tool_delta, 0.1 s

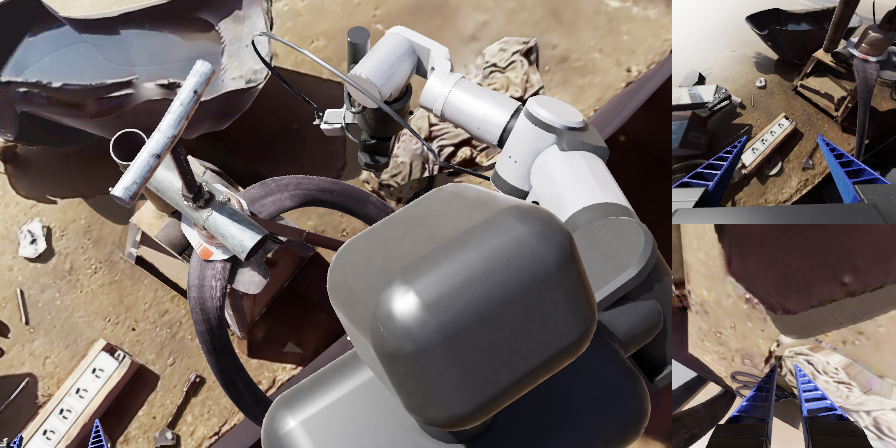R 81 1130 461, -5 98 -18, 28 19 94, 27. L -377 922 -10, -14 59 79, 98 -1 18, 103. Camera 1168, 0 95 30, 100 0 0

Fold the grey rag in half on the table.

R500500507500500500499
